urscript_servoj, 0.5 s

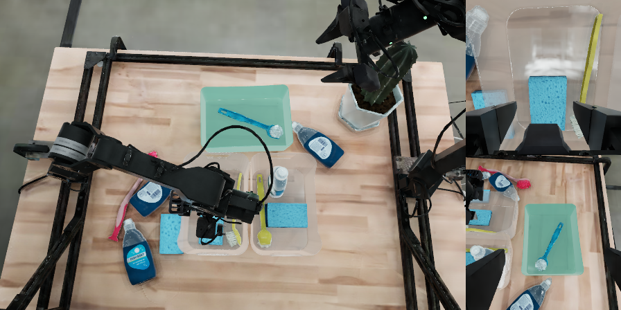R joints -38 92 116 -81 -28 -35, 158 -139 363, -5 68 -73, 100 8 1, 79. L joints -13 121 96 -70 2 77, -93 84 74, -2 5 -100, -1 -100 -5, 71. Camera -221 19 939, 30 1 -95, 5 -100 0
servoj([-0.6719, 1.6081, 2.0290, -1.4115, -0.4836, -0.6127]) # right
rq_move(3) # right
servoj([-0.2254, 2.1054, 1.6753, -1.2302, 0.0275, 1.3501]) # left
rq_move(27) # left

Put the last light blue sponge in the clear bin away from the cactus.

servoj([-0.5261, 1.7007, 2.1346, -1.4299, -0.4922, -0.6306]) # right
rq_move(1) # right
servoj([-0.3969, 1.7698, 1.4221, -1.2197, -0.0303, 1.7040]) # left
rq_move(99) # left
